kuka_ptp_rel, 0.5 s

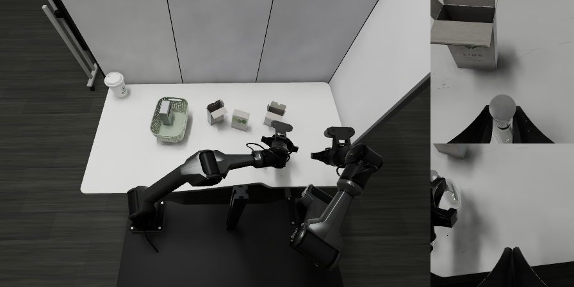R joints -35 34 -39 14 67 -34, 137 -347 223, 52 -11 -85, -12 -99 6, 0. L joints -74 143 -118 56 49 -84, 275 -236 103, 71 -30 -64, -39 -92 1, 17. Camera -197 49 934, 48 -1 -88, -3 -100 -1

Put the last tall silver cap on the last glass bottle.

L: PTP_REL {A1 0.18, A2 1.35, A3 1.11, A4 1.89, A5 -1.48, A6 -2.68}
L: GRIP(10.2)
